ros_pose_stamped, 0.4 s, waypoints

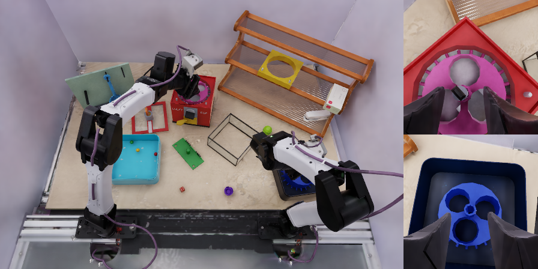R 199 -366 113, 21 -88 -43, -97 -24 0, 46. L 500 20 161, 53 -69 -50, -79 -61 -1, 49. Camera -155 3 963, 48 -2 -88, 0 -100 2
right_pose: {position: {x: 0.1986, y: -0.3655, z: 0.1126}, orientation: {x: 0.666, y: -0.522, z: 0.418, w: 0.330}}
right_gripper: {position: 0.0463}
left_pose: {position: {x: 0.4996, y: 0.0198, z: 0.1606}, orientation: {x: 0.775, y: -0.385, z: 0.450, w: 0.220}}
left_gripper: {position: 0.0487}

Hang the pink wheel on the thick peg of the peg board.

right_pose: {position: {x: 0.1988, y: -0.3654, z: 0.1125}, orientation: {x: 0.666, y: -0.522, z: 0.418, w: 0.330}}
right_gripper: {position: 0.0475}
left_pose: {position: {x: 0.5014, y: 0.0192, z: 0.1599}, orientation: {x: 0.776, y: -0.382, z: 0.451, w: 0.219}}
left_gripper: {position: 0.0484}
